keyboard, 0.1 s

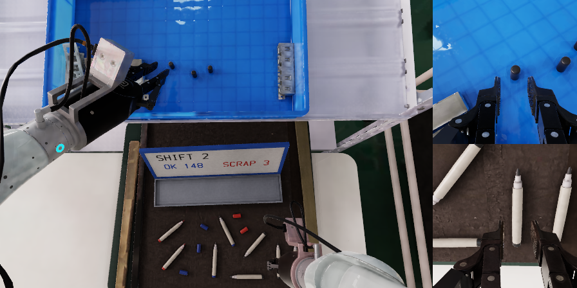R 141 784 -148, -5 99 -9, 100 5 -3, 24. L -143 507 277, 39 58 71, 85 8 -53, 24. Camera 871, -4 97 22, 100 5 0

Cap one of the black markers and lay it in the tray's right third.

R> f3 s1 l1 L> f1 w2 x1
